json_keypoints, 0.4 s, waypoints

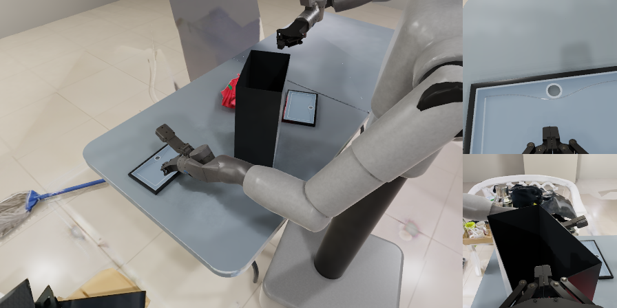R 369 -176 356, 17 98 -14, 98 -17 -1, 0. L 627 155 22, 77 -20 -61, -25 -97 0, 0. Camera 129 663 770, 30 -63 -72, -90 -43 0
{"right": {"points": [348.5, -292.6, 373.2, 359.2, -173.8, 356.4, 378.9, -177.3, 356.3]}, "left": {"points": [534.4, 178.3, 94.7, 624.3, 145.0, 21.9, 629.2, 164.4, 21.9]}}

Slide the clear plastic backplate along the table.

{"right": {"points": [348.5, -292.4, 373.4, 359.2, -173.7, 356.5, 378.9, -177.1, 356.4]}, "left": {"points": [457.2, 261.5, 91.6, 546.4, 229.0, 17.5, 551.3, 248.4, 17.6]}}
